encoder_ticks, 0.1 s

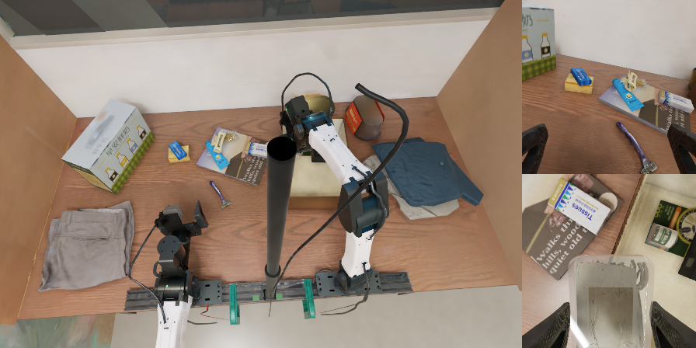R joints 18 112 99 -57 -5 3, 427 -99 179, 31 18 -93, 28 -96 -9, 58. L joints -3 2 0 -7 -3 -12, 239 250 173, 99 1 -16, 4 -98 19, 94. Camera -104 18 1007, 47 -2 -88, -6 -100 -2
2257,3317,3179,1396,1990,2081,58,2014,2069,2051,1963,2017,1915,94

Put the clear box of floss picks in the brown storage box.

2196,3257,3082,1448,1992,2113,54,2014,2069,2051,1963,2017,1915,94
